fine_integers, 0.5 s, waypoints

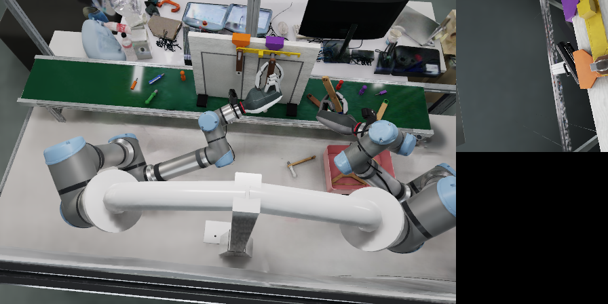R 576 -354 487, 96 -17 -24, 3 87 -50, 25, tips -36 109 199, -34 150 201, -24 122 123, -46 121 109, -64 115 91. L 649 -93 569, 90 -4 42, -4 -100 0, 25, tips 40 109 195, 37 149 197, 26 121 119, 47 120 105, 66 113 87. Camera -203 24 1623, 40 3 -92, 8 -100 0
57578,-35354,48657,-3277,18078,-5033,2471,-3579,10905,19917,-3397,14984,20053,-2433,12159,12315,-4551,12099,10879,-6390,11509,9059,64873,-9299,56854,16694,-375,26244,2502,4010,10903,19502,3652,14938,19651,2615,12103,11944,4739,11987,10521,6572,11328,8724

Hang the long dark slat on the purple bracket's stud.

57579,-35348,48650,-3269,18085,-5046,0,-3579,10906,19917,-3403,14917,20022,-2429,12163,12310,-4550,12099,10878,-6397,11505,9067,66020,-9344,57011,16907,-299,26062,0,4010,10902,19502,3653,14922,19643,2615,12103,11944,4737,11989,10519,6571,11328,8724
